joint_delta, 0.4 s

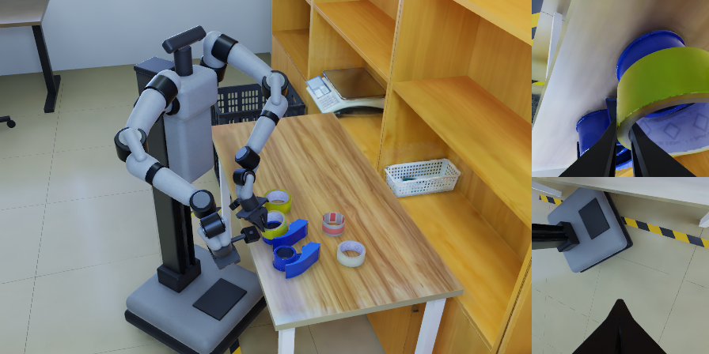R joints -48 63 -45 -80 13 29 -88, 430 -361 145, -21 41 -89, 82 -42 -39, 0. L joints -72 -1 -97 -85 -48 -5 -70, 391 -115 75, 42 15 -89, 15 96 23, 11. Camera 1195 -1266 1239, -47 68 -56, 82 57 0

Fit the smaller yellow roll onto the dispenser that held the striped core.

L504578519467500477610489
